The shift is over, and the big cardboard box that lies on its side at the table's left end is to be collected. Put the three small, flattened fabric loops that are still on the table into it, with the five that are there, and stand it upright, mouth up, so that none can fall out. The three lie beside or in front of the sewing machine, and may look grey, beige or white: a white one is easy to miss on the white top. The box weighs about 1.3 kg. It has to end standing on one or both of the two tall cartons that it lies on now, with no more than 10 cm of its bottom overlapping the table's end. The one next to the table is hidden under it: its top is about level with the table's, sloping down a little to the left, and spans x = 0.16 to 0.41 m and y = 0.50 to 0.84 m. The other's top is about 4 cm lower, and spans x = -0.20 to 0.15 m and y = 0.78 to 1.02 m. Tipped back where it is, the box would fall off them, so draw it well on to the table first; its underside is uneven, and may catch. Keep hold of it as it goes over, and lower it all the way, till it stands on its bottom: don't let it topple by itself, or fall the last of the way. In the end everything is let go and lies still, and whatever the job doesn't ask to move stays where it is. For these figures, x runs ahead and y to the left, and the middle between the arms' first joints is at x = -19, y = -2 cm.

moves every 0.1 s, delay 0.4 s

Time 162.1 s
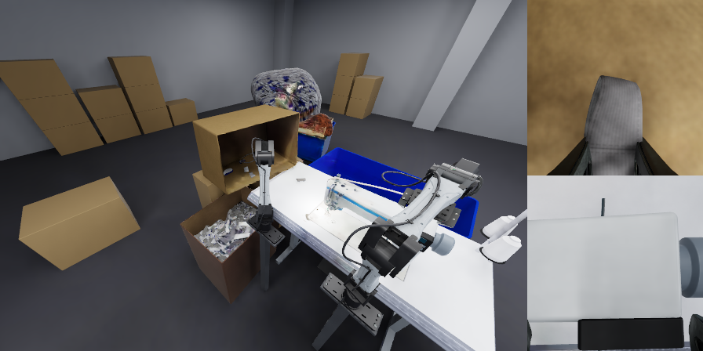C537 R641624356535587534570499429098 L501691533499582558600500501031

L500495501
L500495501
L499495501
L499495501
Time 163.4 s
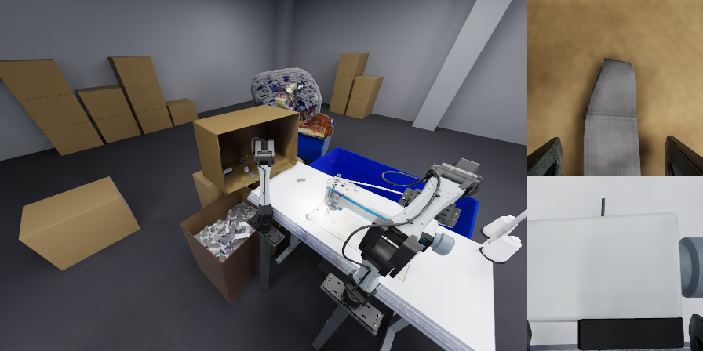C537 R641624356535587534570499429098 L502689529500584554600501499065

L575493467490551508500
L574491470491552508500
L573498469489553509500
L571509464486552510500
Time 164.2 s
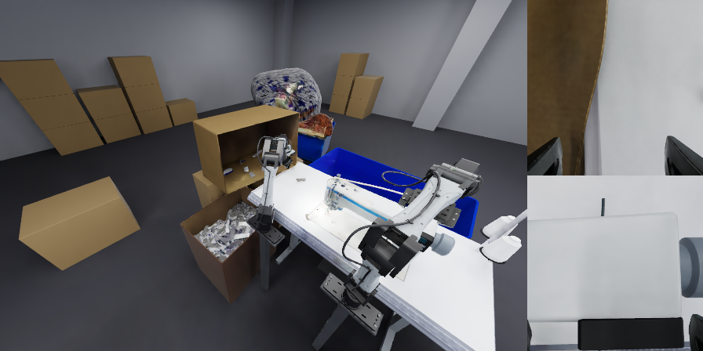C537 R641624356535587534570499429098 L542677514525591532565510424065

L516507474489520505500
L504507479491511504500
L500506485492507502500
L499505489494504501500
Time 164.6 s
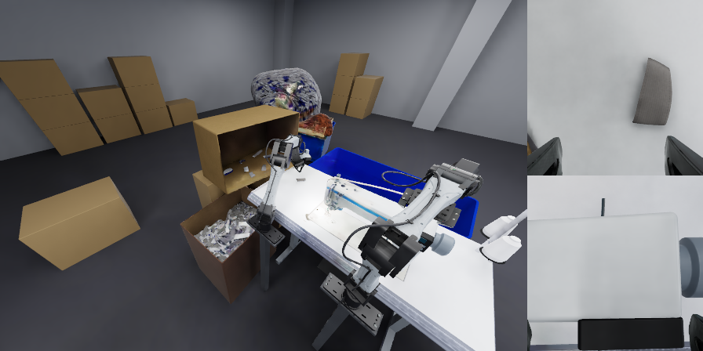C537 R641624356535587534570499429098 L562679508526595515527507404065

L499505492495502500500
L500505493495501500500
L501505493495501500500
L501505494496501500500
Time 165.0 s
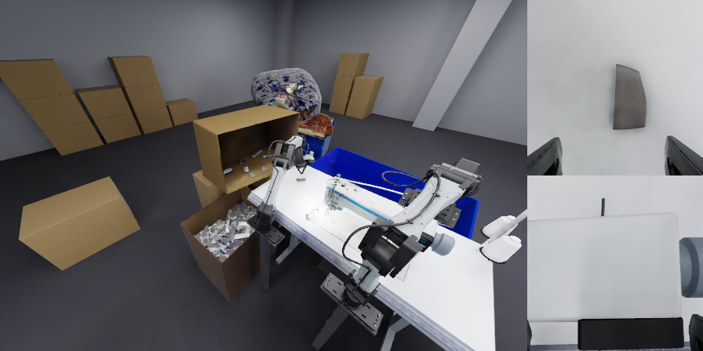C537 R641624356535587534570499429098 L566680503523597506511503401065

L500503496
L500501498
hold
hold
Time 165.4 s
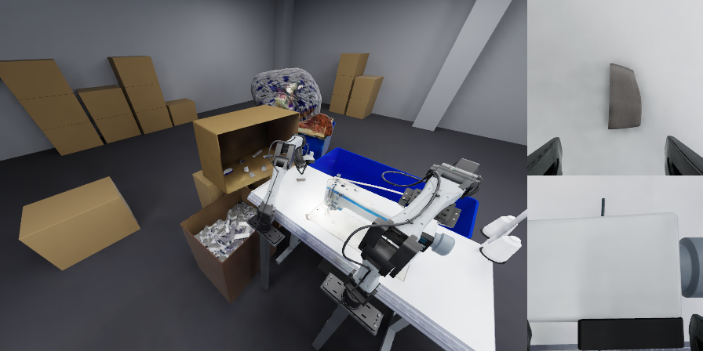C537 R641624356535587534570499429098 L566680502523597503510501401065

hold
hold
L500503500
L500506500
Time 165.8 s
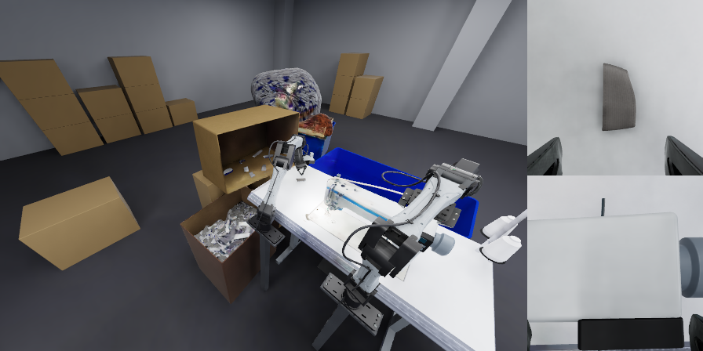C537 R641624356535587534570499429098 L566681501523597501510499400065

L501517499
L502529499
L504539499
L507540503
L510534506504500498500
L512530507504499498500
L511522507504499498500
L508516504503499499500
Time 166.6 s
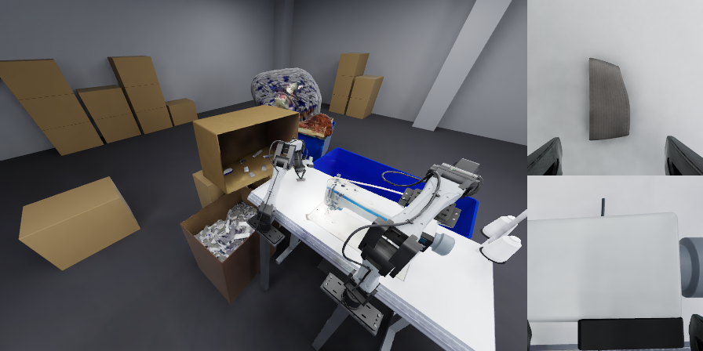C537 R641624356535587534570499429098 L565689499522598498510496401065

L506510503
L504507502
L503507501
L503507500
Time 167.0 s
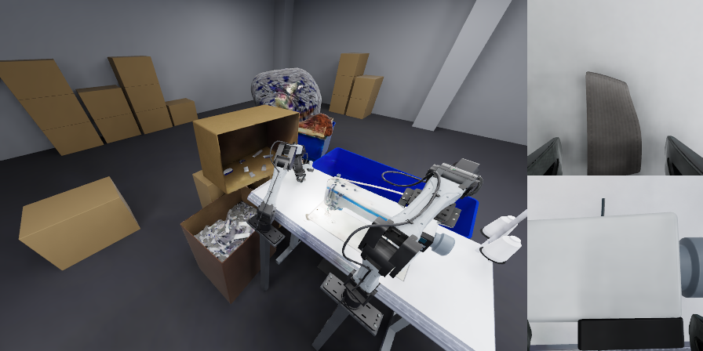C537 R641624356535587534570499429098 L566697500523597499509497400065

L503507500
L502506499
L501504500
L500502501
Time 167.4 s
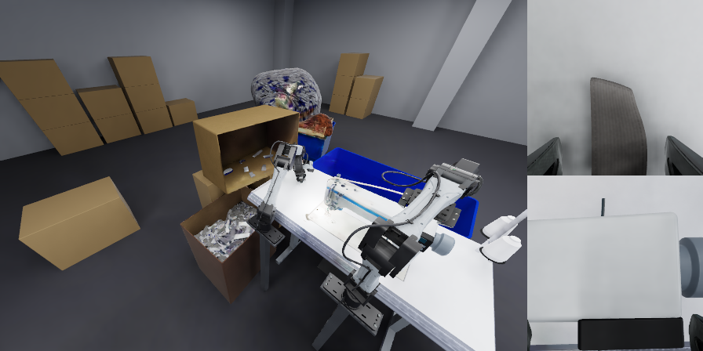C537 R641624356535587534570499429098 L567697500523597500508498400065

hold
hold
hold
hold
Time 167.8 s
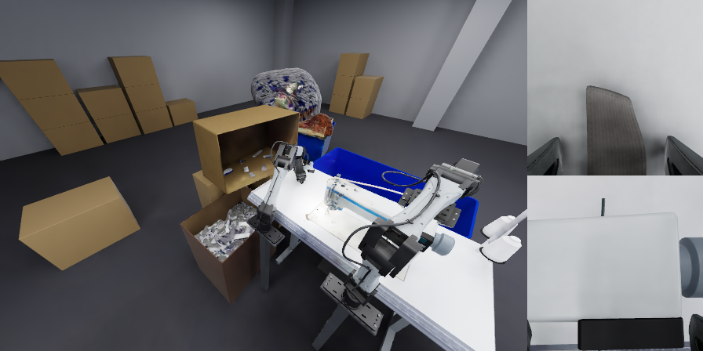C537 R641624356535587534570499429098 L568699500523597501509498400065

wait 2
L499501500500500501460
L498500500500500501460
L499500500500500500460
L499500499500500500470
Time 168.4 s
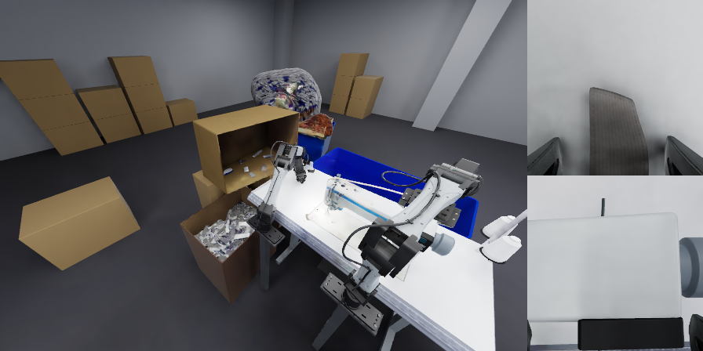C537 R641624356535587534570499429098 L568699500524597501510499400065

L499500499500500500471
L500500500500500500471
hold
L499500500
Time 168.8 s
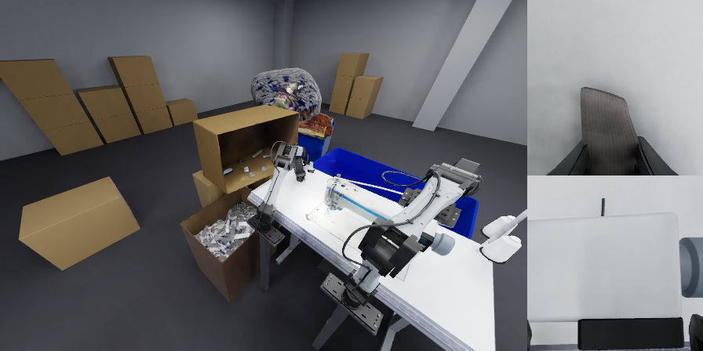C537 R641624356535587534570499429098 L568699500523597501510499401029

hold
L500499500
L500499499
L499495500
L498491499
L494477500500499500490
L490463501501497500490
L475449505502489499490
L464437510504481497490
L445432520508468495490
L432438524510459494490
L425450525511453494490
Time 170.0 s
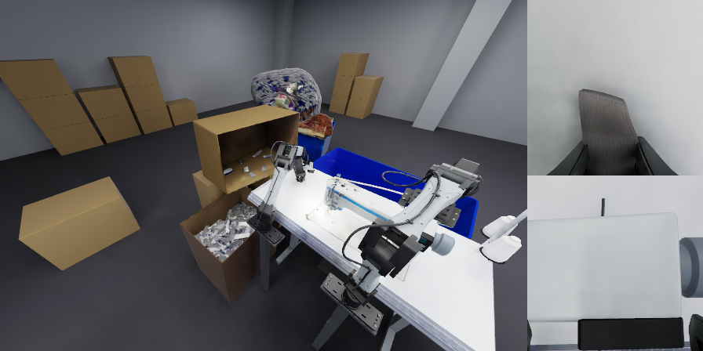C537 R641624356535587534570499429098 L567699499522598499511497401029

L427459530512451493490
L430463534514450493490
L431463536516450493490
L431468536517450494490
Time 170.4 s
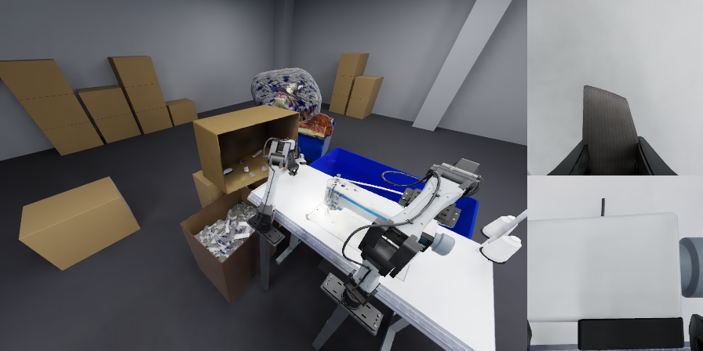C537 R641624356535587534570499429098 L550686503523597509540499408028

L431472536517451494490
L431478535517452495490
L431482535518452495490
L436486533517458496490
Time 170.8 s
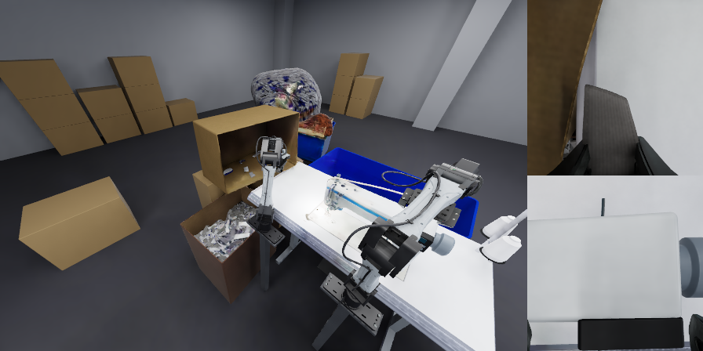C537 R641624356535587534570499429098 L527682509517596523579501438028

L441489532517463497490
L451496530515473498490
L458507525512481499490
L468514521508489500490
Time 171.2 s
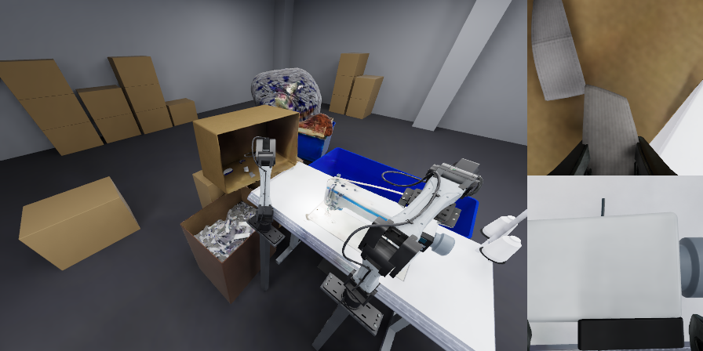C537 R641624356535587534570499429098 L506684515506594535598501481028

L474516518507493501490
L481507516507496501490
L486499515507497502490
L489492515507498502490
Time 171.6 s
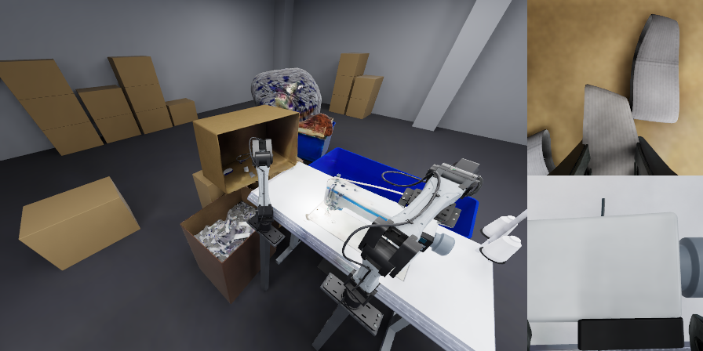C537 R641624356535587534570499429098 L493687520498590543600499507028

L490491514507498502490
L491491512506499502490
L491491511506498502490
L491491511506498501490
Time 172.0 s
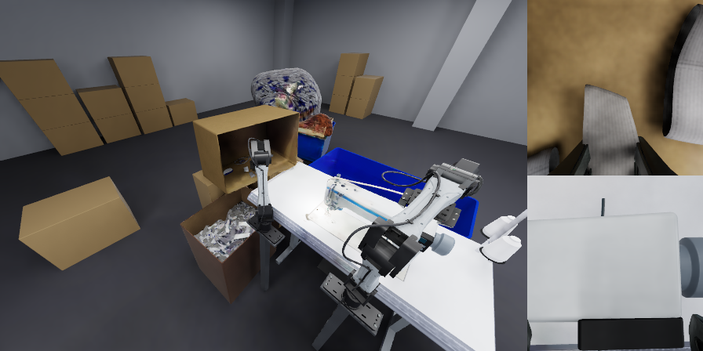C537 R641624356535587534570499429098 L489693521496590542599499511028

L491491510505499501490
L492492509505499501490
L494493507503499501490
L498494506
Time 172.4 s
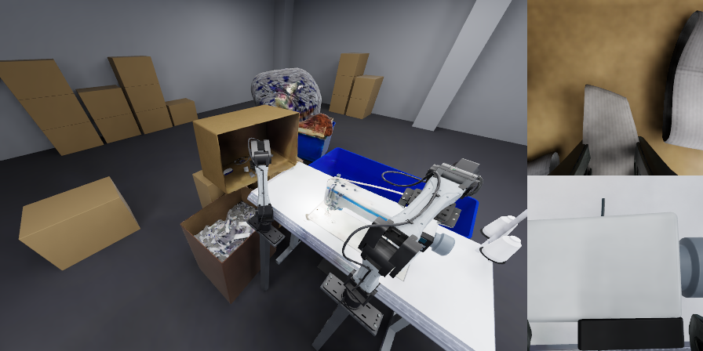C537 R641624356535587534570499429098 L489693522496590544599499511028

L499495504
L500496504
L500496504
L500496504
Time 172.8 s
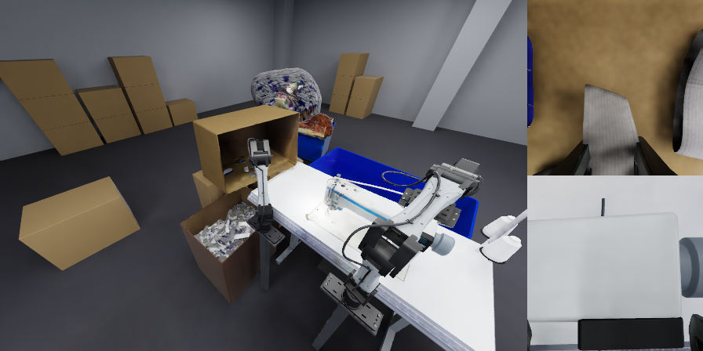C537 R641624356535587534570499429098 L487692524495588546599499512028

L500497503
hold
hold
L501501499
L501501499
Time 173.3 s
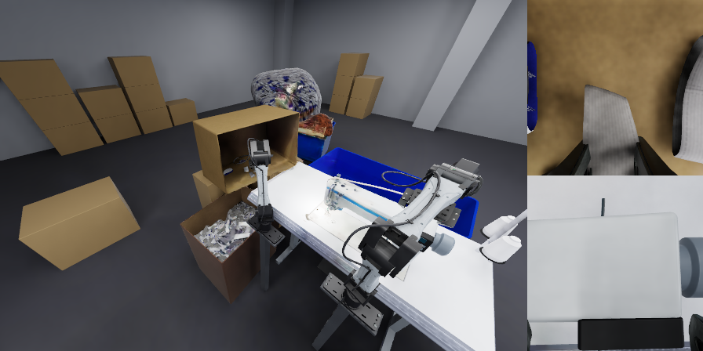C537 R641624356535587534570499429098 L486691525495588548599499512028

hold
hold
hold
hold
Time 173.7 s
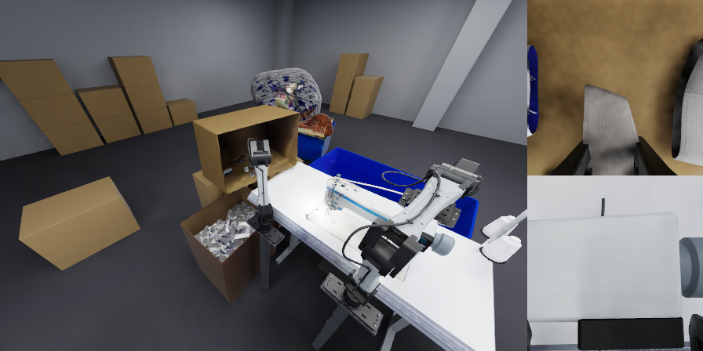C537 R641624356535587534570499429098 L486691525495588548599499512028

L501500499500500500518
L501500499500500500518
L500500499500500500517
hold
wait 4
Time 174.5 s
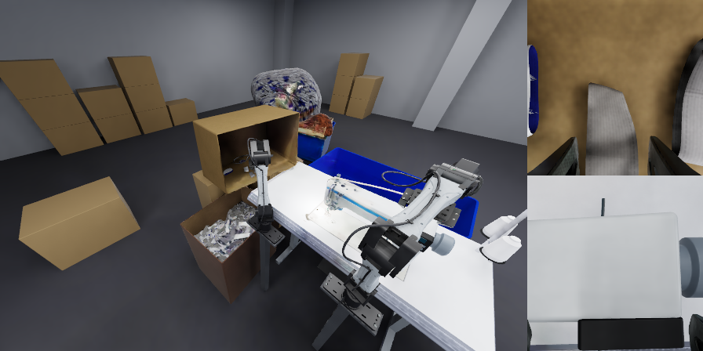C537 R641624356535587534570499429098 L486691525495588548599499512045

L501496497
L501491495
L503479487501503502500
L505466479503505504500
L510459467507513510500
L513454461512520516500
L519462458517528523500
L523469462522535527500
L523477468525539530500
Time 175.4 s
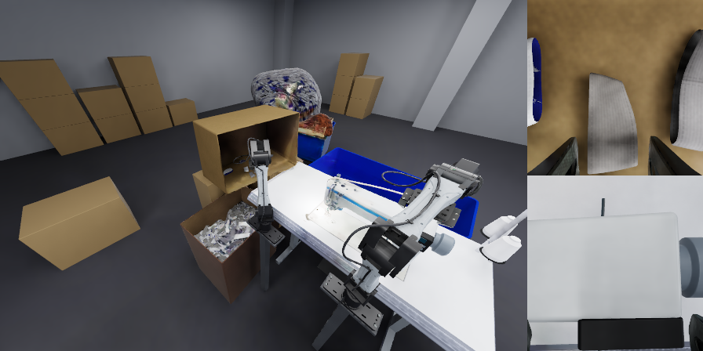C537 R641624356535587534570499429098 L487688522494588548599501511045

L521478474528541532500
L519482485531542533500
L520485492532544533500
L520491499533545532500
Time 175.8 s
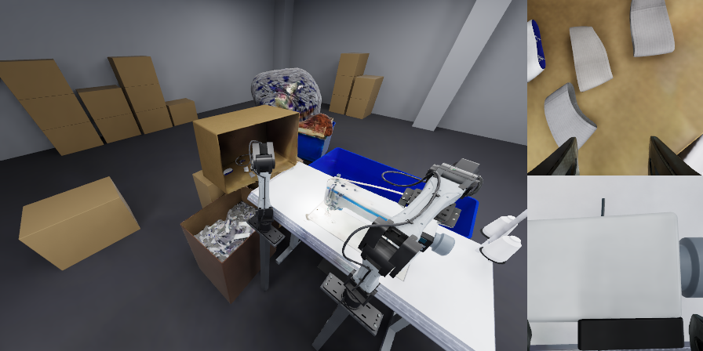C537 R641624356535587534570499429098 L492682504493581559597519486045

L520492501533545531500
L517489504533541528500
L516491504530538526500
L515486504525530520500
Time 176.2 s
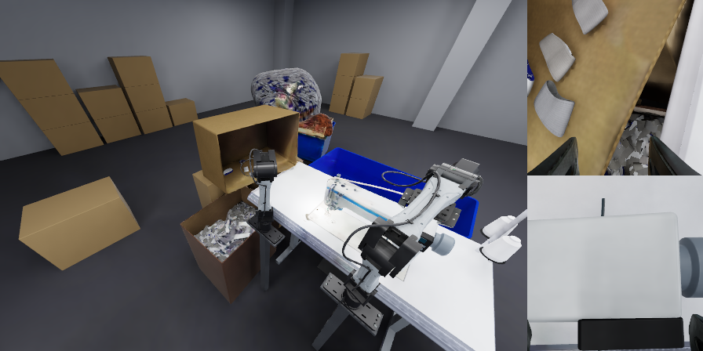C537 R641624356535587534570499429098 L497686493498567574576550457045

L514481504522524515500
L512479504517516509500
L509484502512511505500
L507490499507507502500
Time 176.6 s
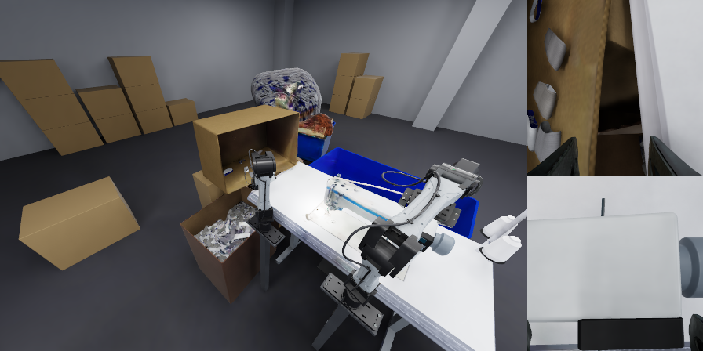C537 R641624356535587534570499429098 L499691491513552584543574448045

L506494497504505501500
L505497496503504500500
L505498496502504500500
L504498497502503499500
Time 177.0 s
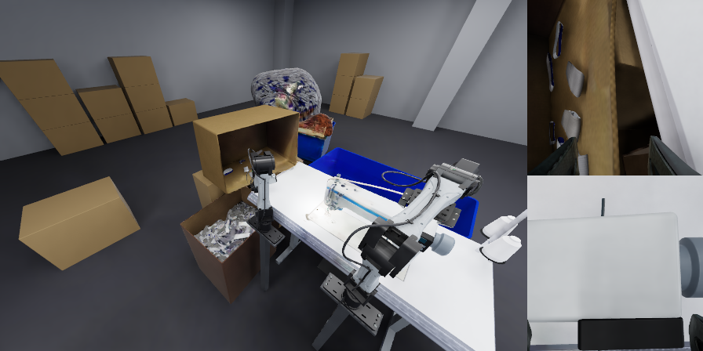C537 R641624356535587534570499429098 L501687492520542589529584454045

L502498499
hold
hold
hold
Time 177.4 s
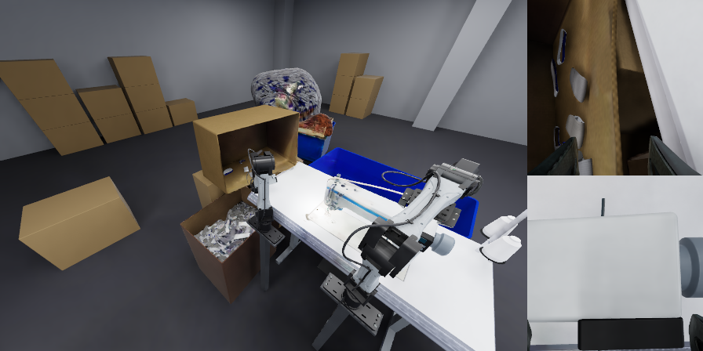C537 R641624356535587534570499429098 L502687492522540589527585455045

hold
hold
hold
hold
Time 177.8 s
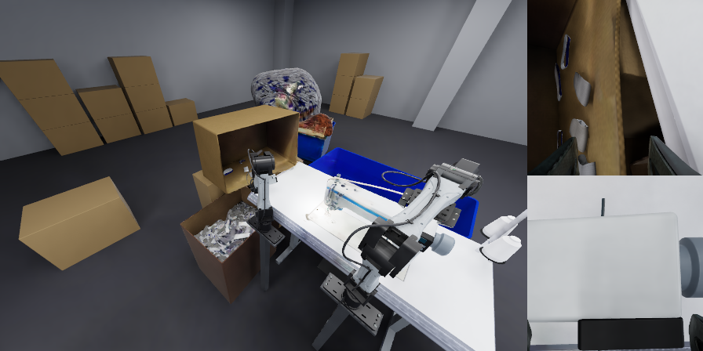C537 R641624356535587534570499429098 L503686492524539589527586456045

hold
L498502502
L497504504
L492507510
L489508518
L484504528503501501500
L483499535505502502500
L484494534506502502500
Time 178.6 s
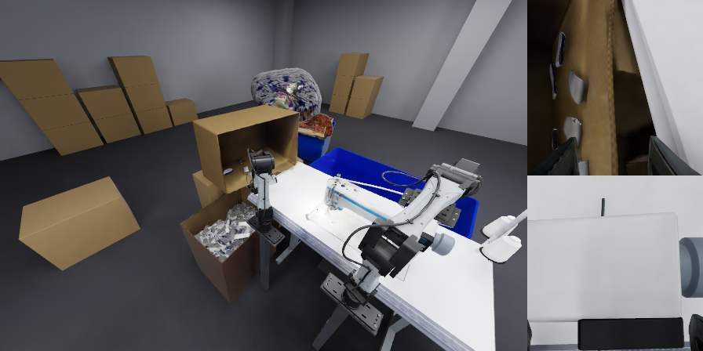C537 R641624356535587534570499429098 L502688491523541588527584454045

L487495528504502502500
L492495520504502501500
L495494516503502501500
L498496511502502501500
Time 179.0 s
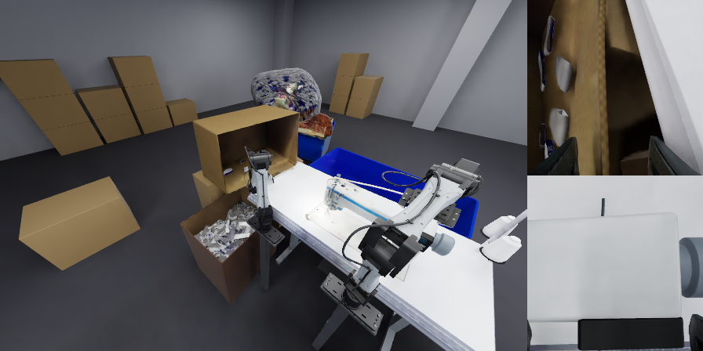C537 R641624356535587534570499429098 L497693498522542588529583453045

L500494509502502501500
L500495508
L500496507
L500496507
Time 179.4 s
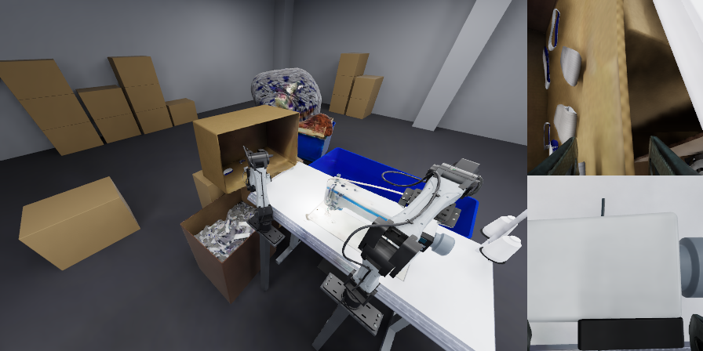C537 R641624356535587534570499429098 L494694502522541589528584454045

L500496507
L500497505
L500499502
hold
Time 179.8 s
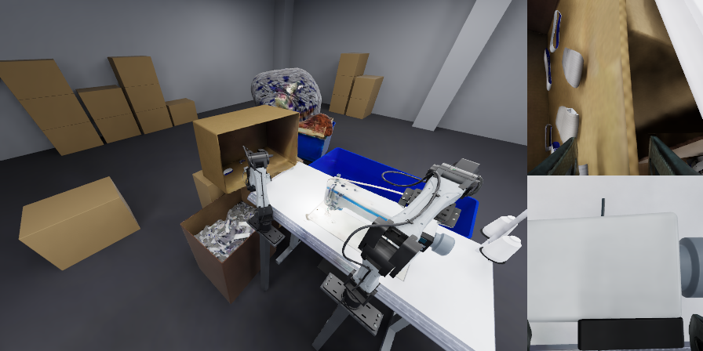C537 R641624356535587534570499429098 L494693503523540589528585455045

hold
hold
hold
hold
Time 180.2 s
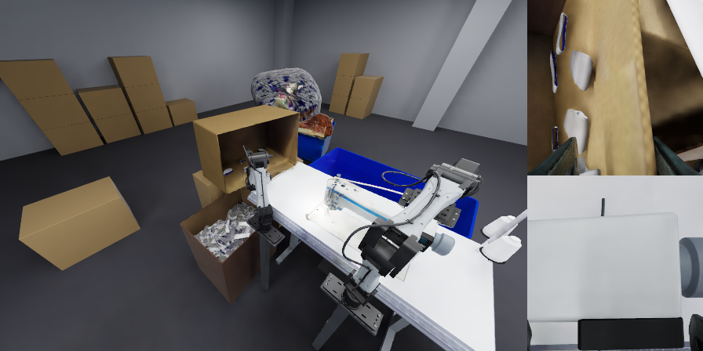C537 R641624356535587534570499429098 L494692504523539589527586456045

hold
hold
hold
L500499500500500500460
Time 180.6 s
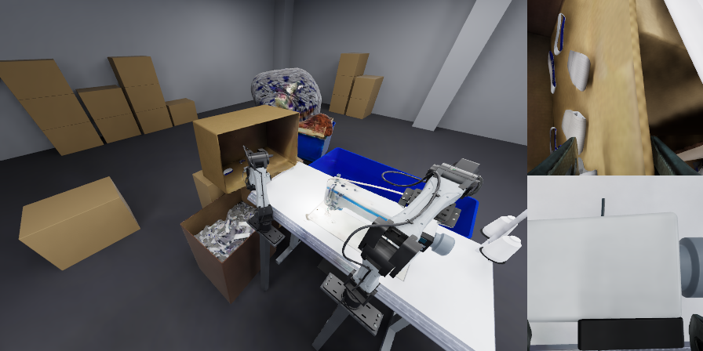C537 R641624356535587534570499429098 L494692504523539589527585455045

L500499500500500500460
L498495503503499501474
L498499501500498499481
L498502500498498498482
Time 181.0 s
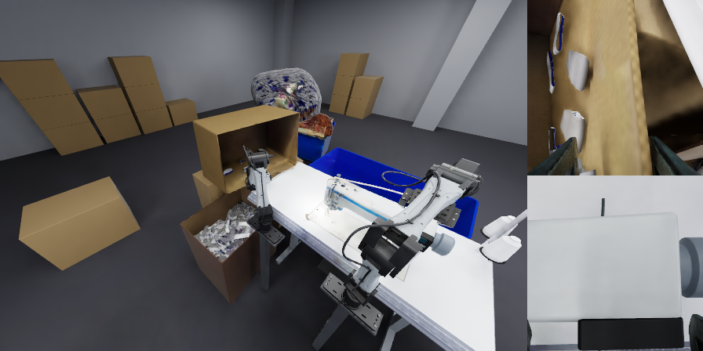C537 R641624356535587534570499429098 L494693504524541588527584454036

L499504499497497497482
L499504499497497497483
L498504499497497496490
L499504499497497496490
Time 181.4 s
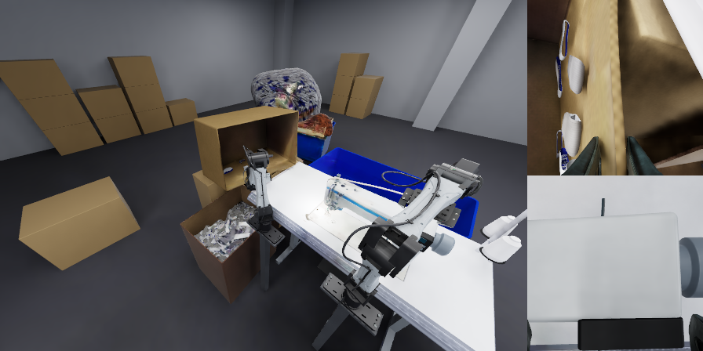C537 R641624356535587534570499429098 L495691505525538589523587457018

L499504499497497496490
L499504499497497496490
L499503499497497497490
L500502499497497497490
L502499499499497499490
L505496500500496501490
L510490500502496504490
L514485500504495506490
L519482498504494508484
L523484494503494507486
L530489490500494504489
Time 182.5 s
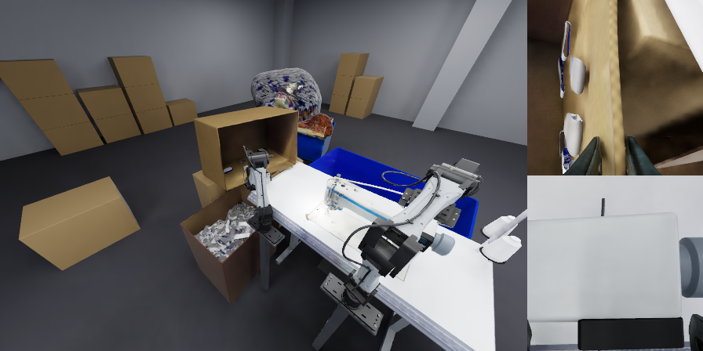C537 R641624356535587534570499429098 L495691505524537590521588458017

L533492489498495502491
L536491488497495500491
L538488489497495498491
L540486488497495498491
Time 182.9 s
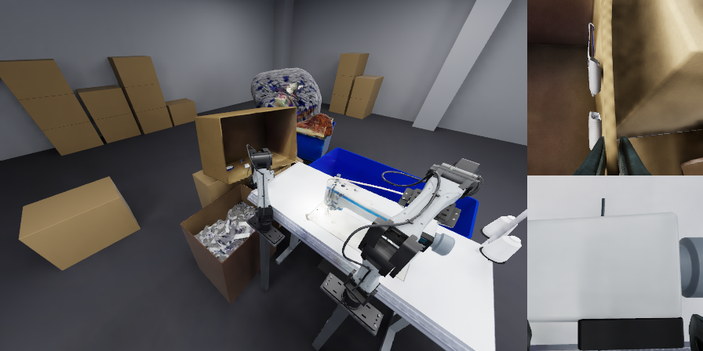C537 R641624356535587534570499429098 L498683508514530594511594468009

L541485488497496497491
L542483486497497497491
L544480487496498497491
L545476485496499496491
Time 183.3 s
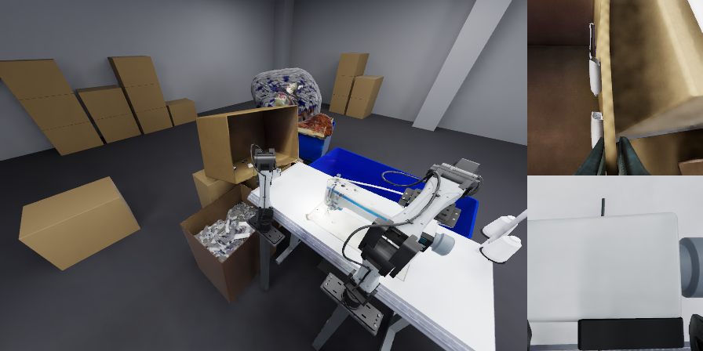C537 R641624356535587534570499429098 L507680508507532594513594467009

L547474484495501495491
L548472481495503495491
L549470479495504495491
L551469478495506494491
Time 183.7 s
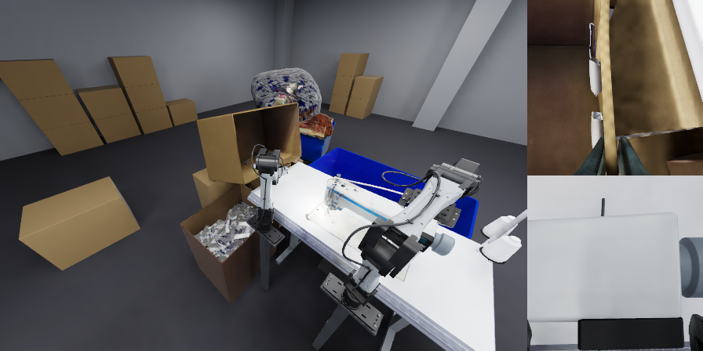C537 R641624356535587534570499429098 L516675505500535594518592466009

L552467477495507494491
L552466476494509493491
L553464475494510493491
L554463474494512492491
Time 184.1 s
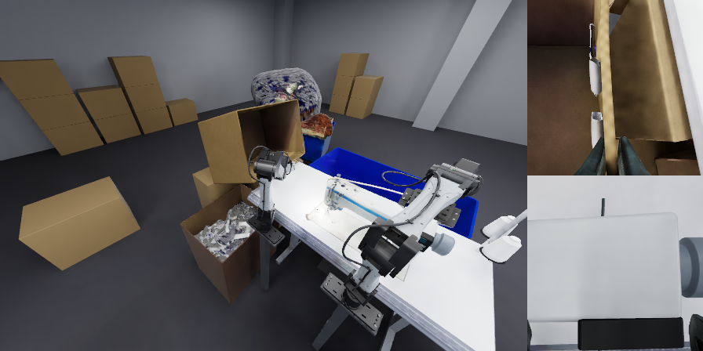C537 R641624356535587534570499429098 L526669501497539592525589463009

L555463472494514492491
L554461470494516492491
L554460468493517491491
L553459467493519490491
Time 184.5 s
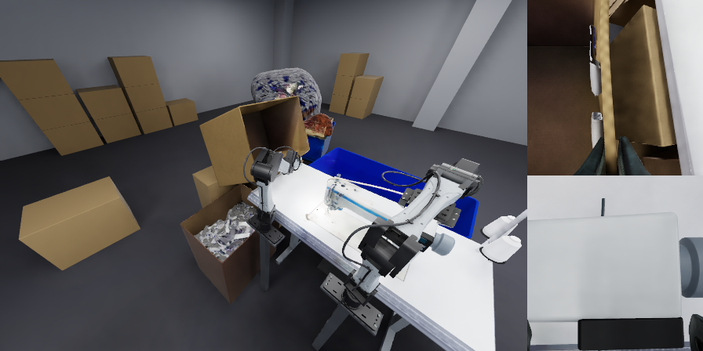C537 R641624356535587534570499429098 L535661497496544590532586459009

L552458466492521490491
L550460466493522491491
L549462465493523491491
L547467466494523492491
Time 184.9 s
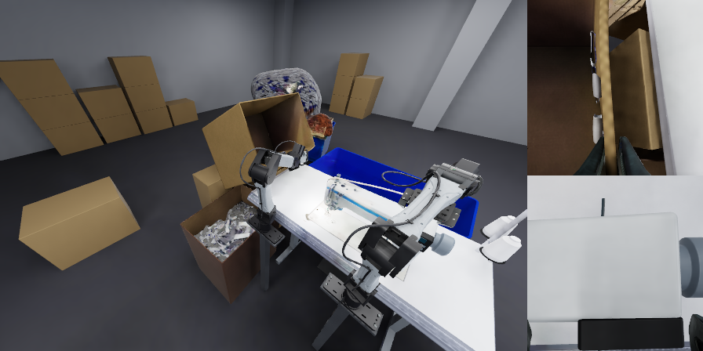C537 R641624356535587534570499429098 L543652493499549587538581455009

L545471468495523493491
L541476471496522495491
L538480473497522496491
L536484475498522497491
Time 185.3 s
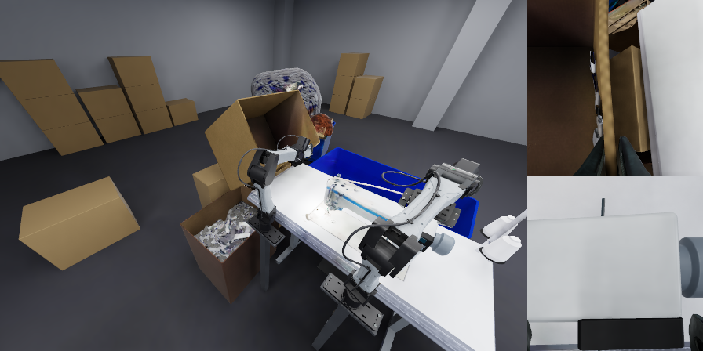C537 R641624356535587534570499429098 L548643489505554584544575450009

L535485476499521497491
L535486476499521497491
L535486476499521497491
L535486476499521497491
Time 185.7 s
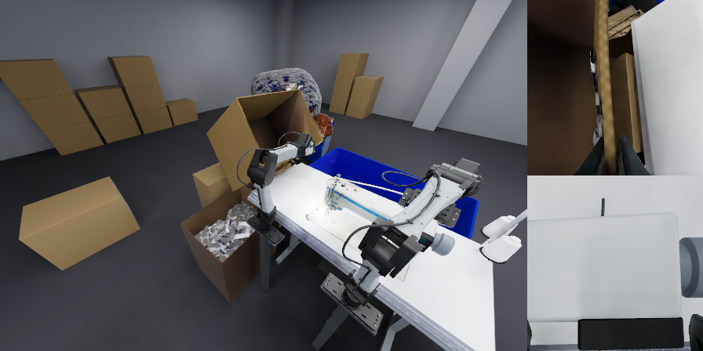C537 R641624356535587534570499429098 L551640487508556582545572447009

L533487479499521497491
L531489483500519498491
L528491486500518498491
L525493490500516499491
